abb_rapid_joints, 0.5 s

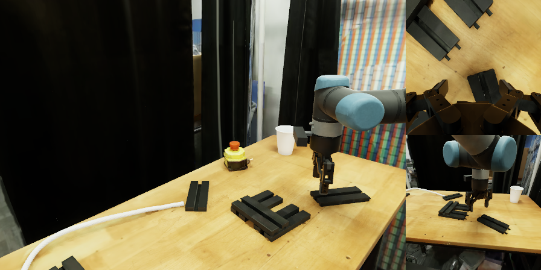R joints -213 -84 119 -125 -90 -78, 461 -139 71, 0 0 -100, 71 -71 0, 85. Camera 89 487 477, 79 -50 -35, -55 -83 -5
MoveAbsJ [-213.0,-84.0,119.4,-125.2,-90.0,-78.0], vmax, fine, tool0;
g_MoveTo 84.7;

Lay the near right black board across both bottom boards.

MoveAbsJ [-221.9,-80.2,119.9,-129.6,-90.1,-104.9], vmax, fine, tool0;
g_MoveTo 84.9;
